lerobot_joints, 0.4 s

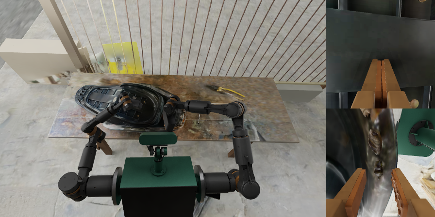R joints 59 97 143 77 143 -59 -39, 370 -52 155, -9 15 -98, -99 -13 7, 23. L joints -19 90 -32 -78 -55 105 -47, 561 168 111, 33 -11 -94, -30 -95 0, 0. Camera -139 6 1196, 53 -4 -85, -3 -100 2
{"right_j1.pos": 58.7, "right_j2.pos": 97.0, "right_j3.pos": 142.9, "right_j4.pos": 77.0, "right_j5.pos": 143.3, "right_j6.pos": -58.6, "right_j7.pos": -39.1, "right_grip.pos": 31, "left_j1.pos": -18.5, "left_j2.pos": 89.9, "left_j3.pos": -32.0, "left_j4.pos": -77.9, "left_j5.pos": -54.9, "left_j6.pos": 105.0, "left_j7.pos": -46.7, "left_grip.pos": 0}

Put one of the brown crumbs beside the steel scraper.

{"right_j1.pos": 58.3, "right_j2.pos": 97.4, "right_j3.pos": 142.3, "right_j4.pos": 77.5, "right_j5.pos": 143.2, "right_j6.pos": -57.6, "right_j7.pos": -38.9, "right_grip.pos": 24, "left_j1.pos": -18.5, "left_j2.pos": 89.9, "left_j3.pos": -32.0, "left_j4.pos": -77.9, "left_j5.pos": -54.9, "left_j6.pos": 105.0, "left_j7.pos": -46.7, "left_grip.pos": 0}
